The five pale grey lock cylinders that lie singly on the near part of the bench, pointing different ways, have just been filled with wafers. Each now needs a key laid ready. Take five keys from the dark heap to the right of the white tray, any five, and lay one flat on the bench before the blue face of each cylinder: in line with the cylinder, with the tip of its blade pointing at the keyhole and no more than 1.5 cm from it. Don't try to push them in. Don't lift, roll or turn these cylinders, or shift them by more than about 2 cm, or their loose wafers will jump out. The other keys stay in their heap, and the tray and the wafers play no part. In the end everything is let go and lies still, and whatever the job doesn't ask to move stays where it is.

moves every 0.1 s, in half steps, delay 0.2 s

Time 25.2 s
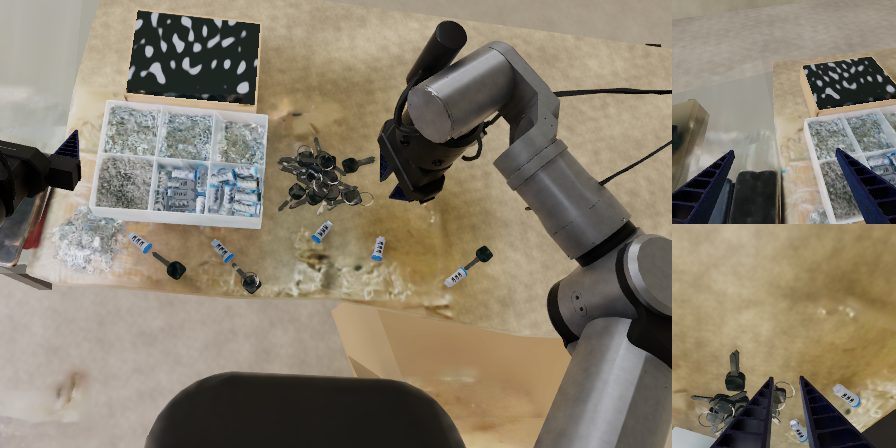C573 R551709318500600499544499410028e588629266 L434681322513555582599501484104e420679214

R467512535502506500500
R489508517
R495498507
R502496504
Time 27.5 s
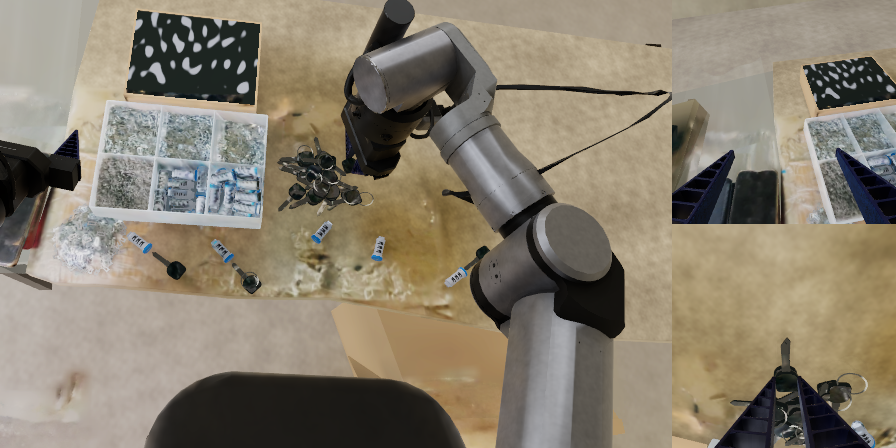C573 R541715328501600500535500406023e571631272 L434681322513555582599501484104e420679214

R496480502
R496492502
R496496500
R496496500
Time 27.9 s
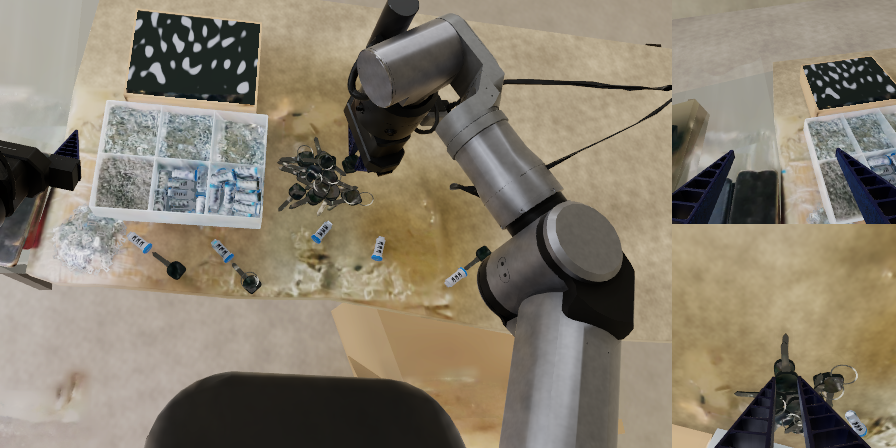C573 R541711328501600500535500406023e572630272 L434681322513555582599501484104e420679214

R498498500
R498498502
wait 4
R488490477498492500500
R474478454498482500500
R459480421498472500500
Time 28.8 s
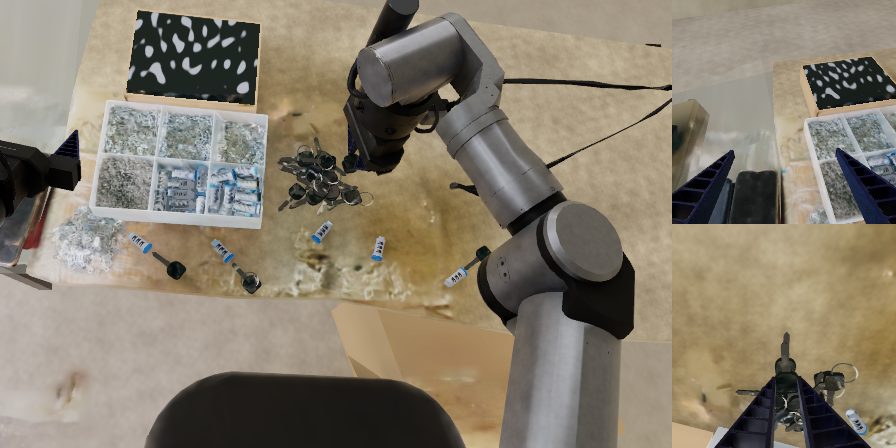C573 R540710327500600500536500407023e573630272 L434681322513555582599501484104e420679214

R447486398496466500500
R442496387496462500500
R444500389496464500500
R453510398496468500500
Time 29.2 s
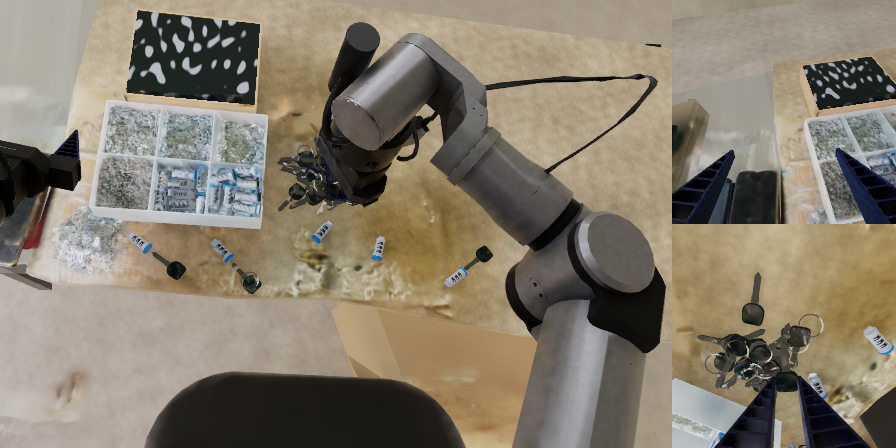C573 R531706311500600498554498416023e579630270 L434681322513555582599501484104e420679214

R456516410498470500500
R470520432498478500500
R478520454498484500500
R492514479498492500500
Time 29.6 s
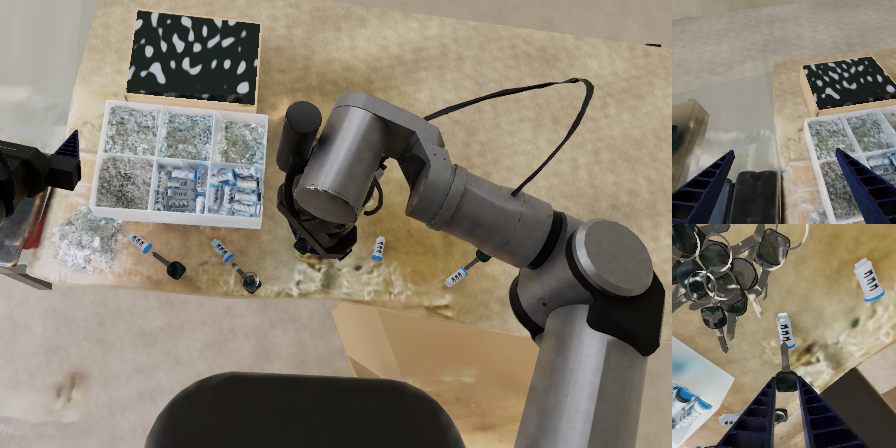C573 R521708291500600496571497430023e581632269 L434681322513555582599501484104e420679214

R495506490
hold
hold
hold
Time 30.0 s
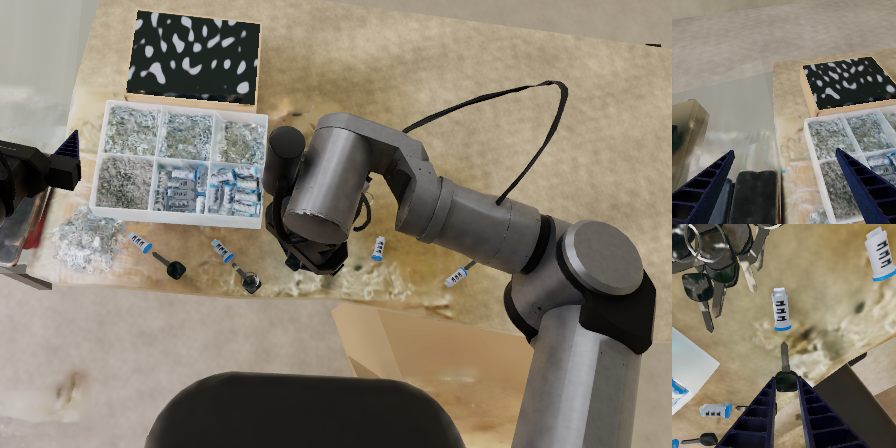C573 R519710287500600496575497434023e580634269 L434681322513555582599501484104e420679214

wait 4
R502514500
R502526502500496500500
R502524500
R500516500
R500510502
R502506502
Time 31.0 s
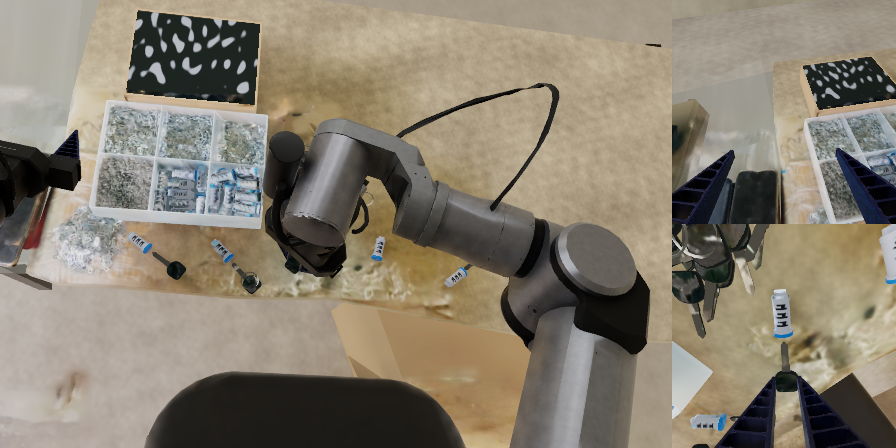C573 R519714287500600495576497435023e580635268 L434681322513555582599501484104e420679214

R502502500500500500514
R500500500500500500513
R500500502502500500508
hold
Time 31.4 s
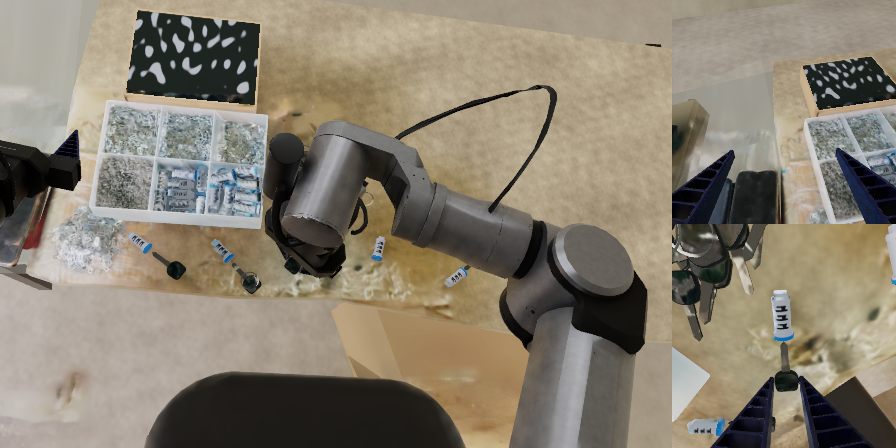C573 R519715287500600495576497435031e579636268 L434681322513555582599501484104e420679214

hold
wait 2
R502488500
R500478500
R510472525500510500506
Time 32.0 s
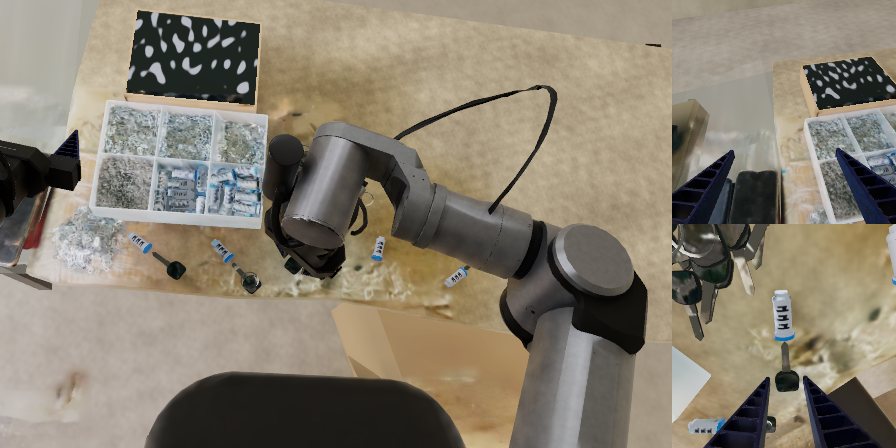C573 R519715287500600496576497435035e580636268 L434681322513555582599501484104e420679214

R522470548502520500506
R543474582504532498491
R551478602504538500489
R558486613504542500494
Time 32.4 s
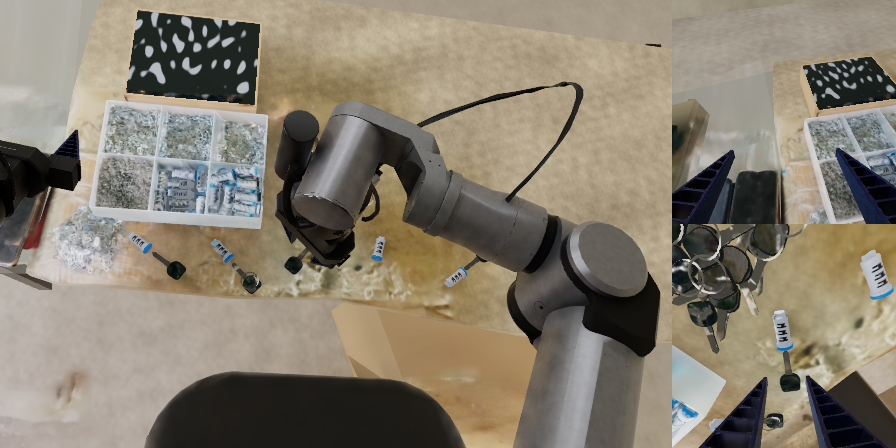C573 R522710294500600496569497428038e581633269 L434681322513555582599501484104e420679214

R558492613504544500500
R551502602504540500500
R544508590504536500500
R532512565502526500500
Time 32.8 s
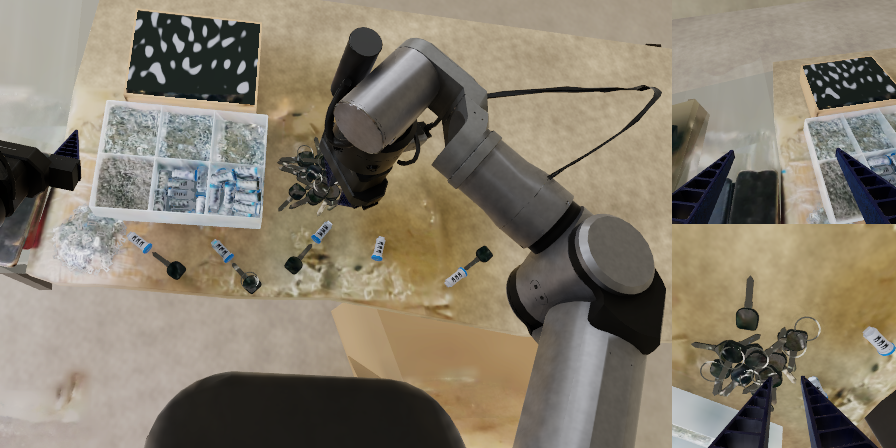C573 R534708316500600498545498410030e579630270 L434681322513555582599501484104e420679214

R522514544502518500500
R508508521502508500500
R501500508
R496496502
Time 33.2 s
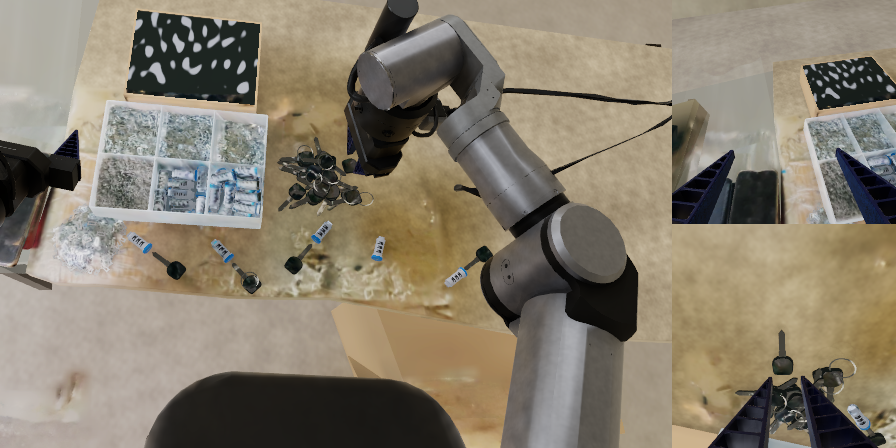C573 R541711327500600500529500404030e573630272 L434681322513555582599501484104e420679214

R496498502
R498498502
R498498502
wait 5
R500514500
R500528500
R502530498
R504526496
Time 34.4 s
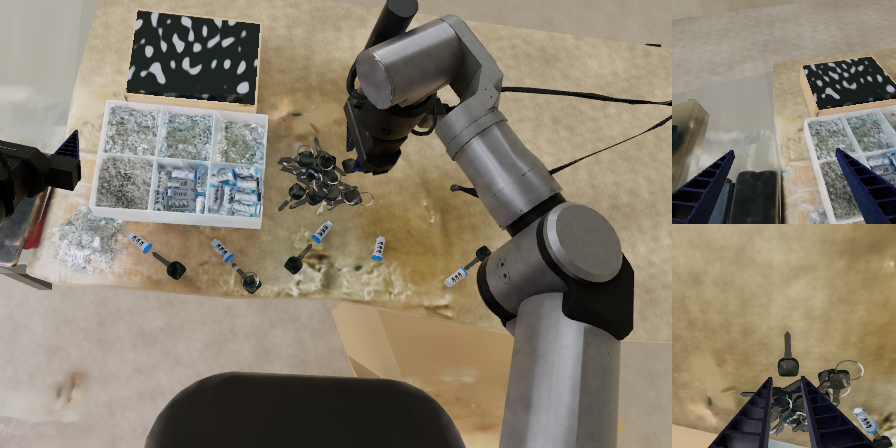C573 R540712329500600501529501404030e572630272 L434681322513555582599501484104e420679214

R504516498
R504510496
R502506498498500500488
R502504496498500500488
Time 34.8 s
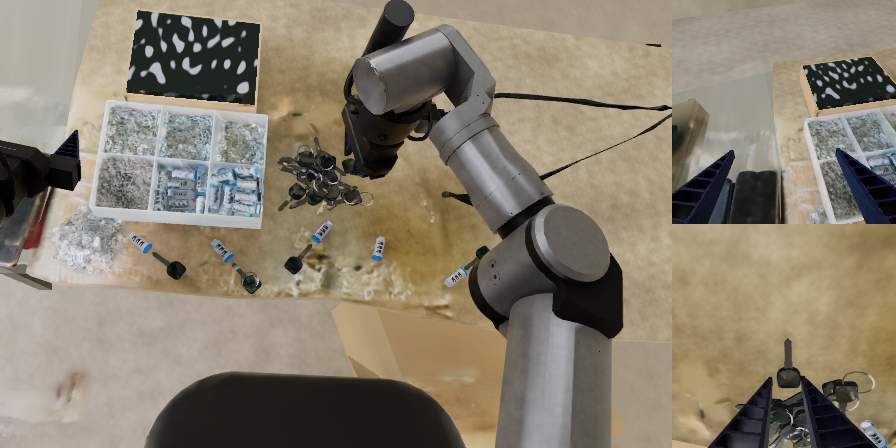C573 R540716329500600501529501404030e570632272 L434681322513555582599501484104e420679214

R502502496500500500494
R502502498500500500495
R504504498498502500495
R502502498498500500495
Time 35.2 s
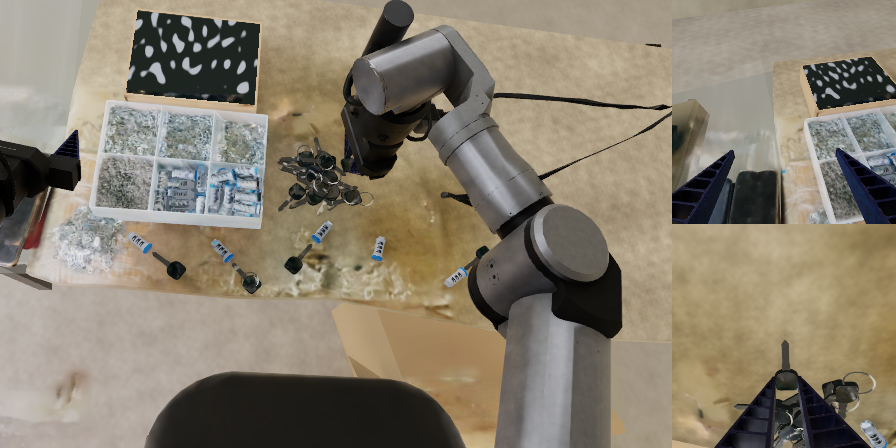C573 R540716328500600500529501404023e570632272 L434681322513555582599501484104e420679214

R500490498500500500505
R500482498
R500470500
R498462502
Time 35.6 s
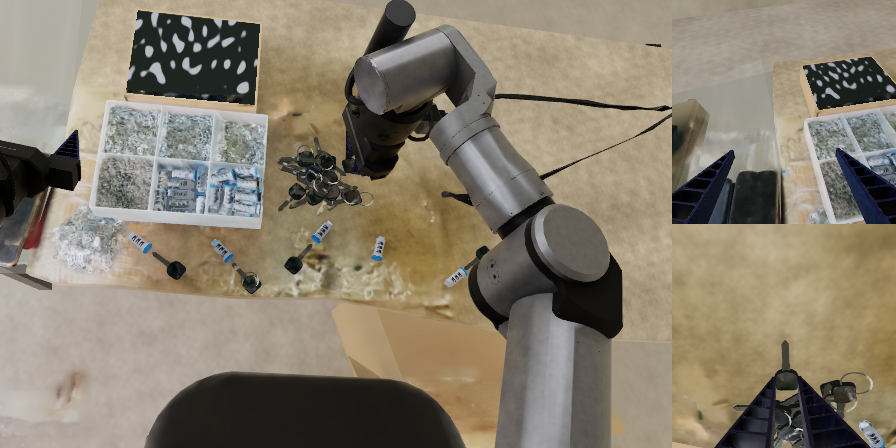C573 R541716328500600500529500404023e570632272 L434681322513555582599501484104e420679214

R498474504
R498492502
hold
hold
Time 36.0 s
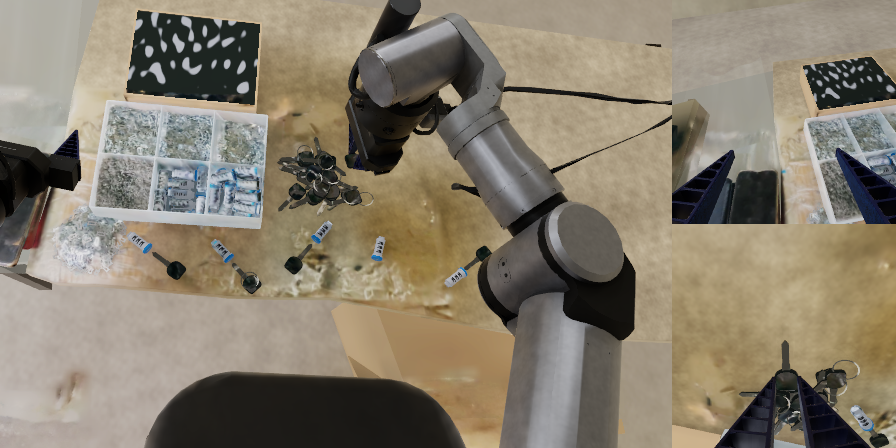C573 R541711328500600500529500404023e573630272 L434681322513555582599501484104e420679214

R502486472500482500500
R505476443498464500500
R512480405496444500500
R513484378496430500500
R516492364496426500500
